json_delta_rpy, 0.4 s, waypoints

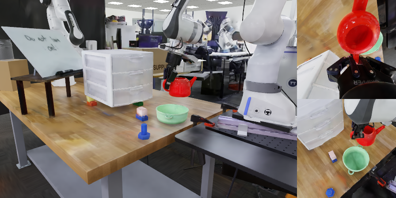R 401 110 145, 12 23 -97, -87 49 1, 17. Camera -297 891 367, 70 -66 -27, -69 -73 0

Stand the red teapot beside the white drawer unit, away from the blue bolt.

{"arm": {"position": {"x": 45.4, "y": -62.7, "z": -58.4}, "rotation": {"roll": 0.1, "pitch": -0.2, "yaw": 0.1}, "grip": 0.00}}
